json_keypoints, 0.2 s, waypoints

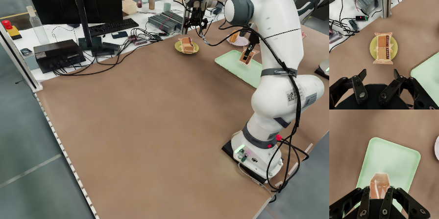R 398 -3 103, 3 -2 -100, 32 -95 3, 44. L 714 210 177, 14 -7 -99, -55 -83 -2, 88. Camera -61 1135 766, 47 -46 -76, -63 -77 8
{"right": {"points": [394.1, 0.3, 223.1, 387.4, 27.8, 102.1, 407.8, -32.9, 104.2]}, "left": {"points": [697.8, 218.3, 295.4, 684.5, 164.9, 175.9, 744.3, 254.6, 177.8]}}

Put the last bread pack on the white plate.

{"right": {"points": [410.6, -30.4, 225.2, 399.8, -0.6, 105.3, 420.1, -60.6, 105.2]}, "left": {"points": [694.2, 219.6, 297.1, 679.6, 163.5, 179.0, 739.6, 253.0, 178.3]}}
